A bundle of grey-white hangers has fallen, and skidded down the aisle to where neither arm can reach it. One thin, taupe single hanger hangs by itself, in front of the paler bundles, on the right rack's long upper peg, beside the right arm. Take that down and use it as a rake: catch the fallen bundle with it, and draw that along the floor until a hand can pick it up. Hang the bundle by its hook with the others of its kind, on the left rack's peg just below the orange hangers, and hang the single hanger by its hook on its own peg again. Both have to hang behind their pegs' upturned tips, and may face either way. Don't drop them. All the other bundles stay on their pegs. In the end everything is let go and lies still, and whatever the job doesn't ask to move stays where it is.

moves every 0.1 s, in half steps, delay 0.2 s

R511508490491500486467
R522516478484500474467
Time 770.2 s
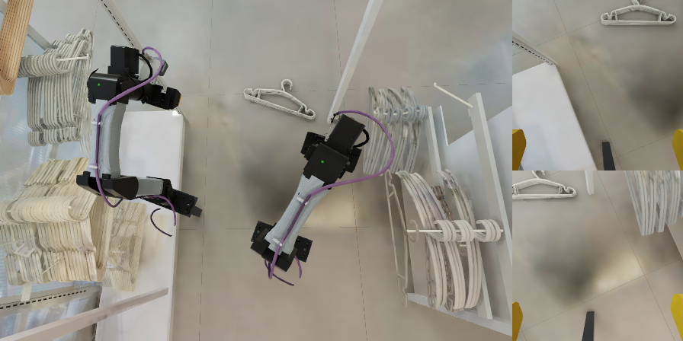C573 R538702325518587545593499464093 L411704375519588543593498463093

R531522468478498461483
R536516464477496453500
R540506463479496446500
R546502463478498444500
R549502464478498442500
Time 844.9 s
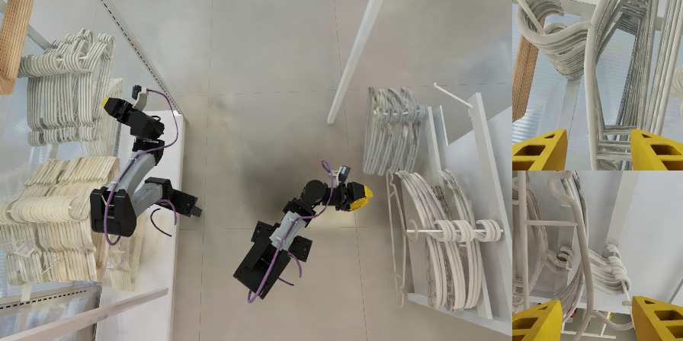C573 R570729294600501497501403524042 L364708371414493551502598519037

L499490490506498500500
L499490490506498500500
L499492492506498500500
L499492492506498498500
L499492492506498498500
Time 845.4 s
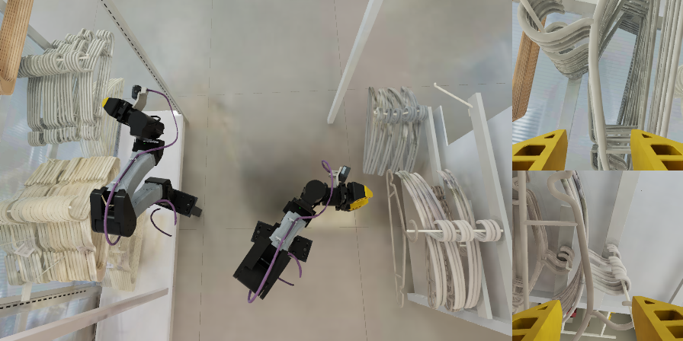C573 R570729294600501497501403524042 L364708371414492550502598519037

L499492492506498498500
L499492492506500498500
L500492494506500498500
L500492494506500498500
L500492494506500498500
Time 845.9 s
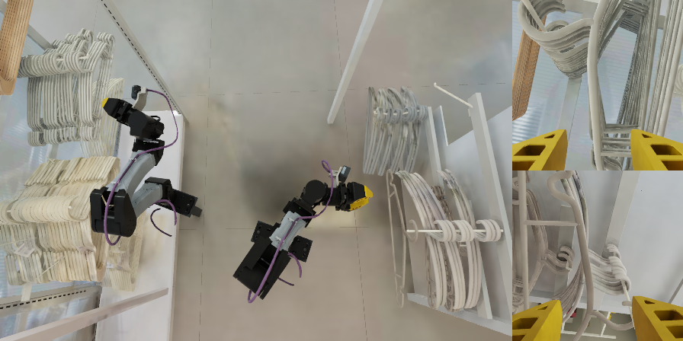C573 R570729294600501497501403524042 L363708371414492550502598519037

L500492494
L500492494506500498500
L500494494
L501496496
hold
hold
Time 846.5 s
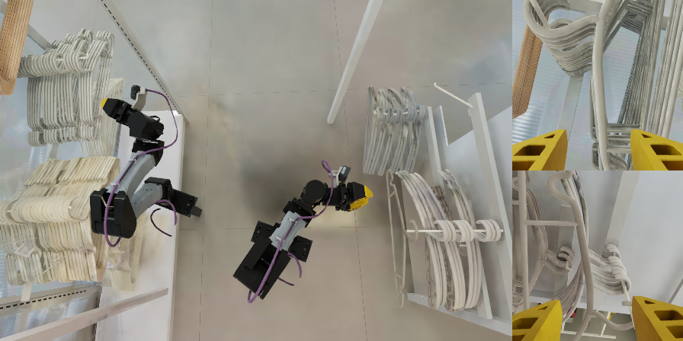C573 R570729294600501497501403524042 L363707370414492550503598521037

hold
hold
hold
hold
hold
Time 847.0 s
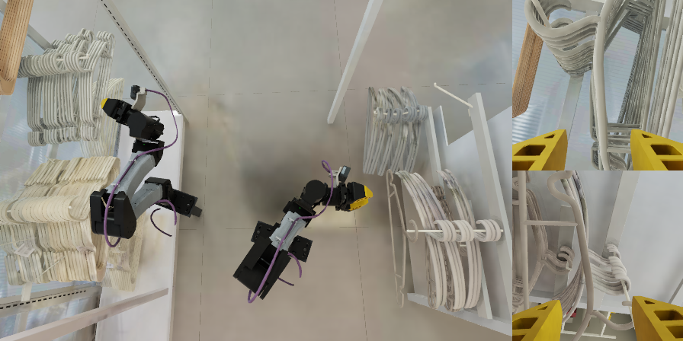C573 R570729294600501497501403524042 L364707370414492550503598522037

hold
hold
hold
hold
hold
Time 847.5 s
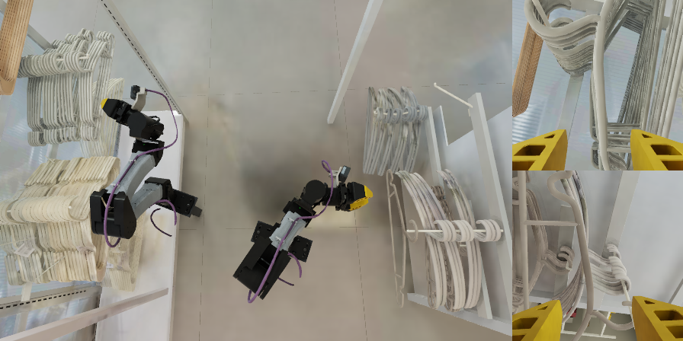C573 R570729294600501497501403524042 L364707370414492550503598522037

hold
hold
hold
hold
hold
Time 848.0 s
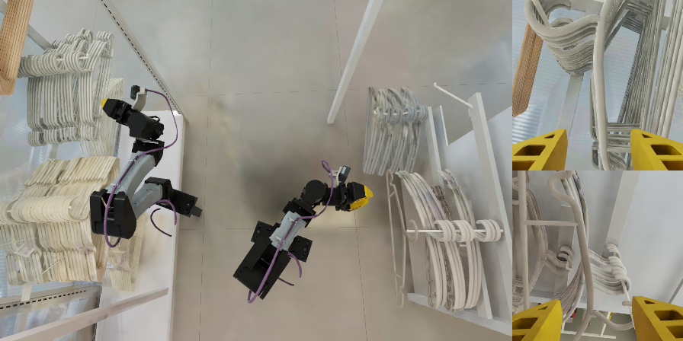C573 R570729294600501497501403524042 L364707370414492550503598522037

done
